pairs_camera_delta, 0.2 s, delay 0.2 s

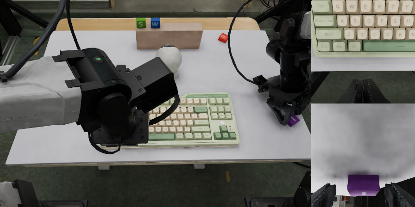R 378 33 612, 25 84 48, 86 -42 29, 50. L -66 71 487, -2 36 93, 100 0 2, 0. Camera 550, 1 -54 -84

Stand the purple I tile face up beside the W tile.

R: position x=+3 y=+1 z=+1 rotation rx=+0.1 ry=+0.4 rz=-0.3 grip=+1 | L: position x=+0 y=+0 z=+0
